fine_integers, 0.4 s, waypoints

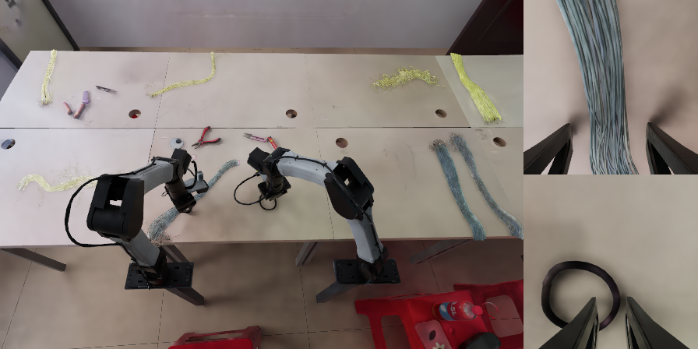R 271 -41 20, -1 -1 -100, 47 -88 1, 25. L 249 288 14, -3 1 -100, -83 -56 2, 61. Camera -184 31 968, 50 -3 -86, -2 -100 2
27129,-4095,1969,30397,7530,-171,2470,24936,28811,1394,27686,-14635,-517,6130

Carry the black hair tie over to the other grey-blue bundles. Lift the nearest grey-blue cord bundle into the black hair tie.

27123,-4392,1275,30388,7547,-194,2426,25490,28481,1307,27796,-14543,-170,6091
